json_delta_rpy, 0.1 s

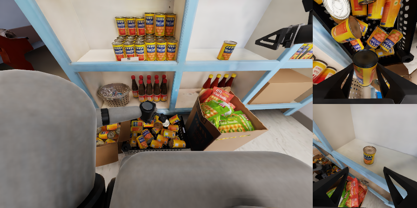R 555 -405 126, 77 53 -35, 57 -82 1, 88. L 455 109 -312, 16 17 -97, -92 38 -9, 54. Base. Camera 63 61 234, 70 -1 -72, -1 -100 1

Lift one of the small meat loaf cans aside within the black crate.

{"right": {"position": {"x": 0.1, "y": 1.3, "z": -0.2}, "rotation": {"roll": 0.1, "pitch": 0.0, "yaw": 0.3}, "grip": 0.99}, "left": {"position": {"x": 5.3, "y": 7.2, "z": -0.7}, "rotation": {"roll": -1.1, "pitch": -1.4, "yaw": 3.5}, "grip": 0.14}}
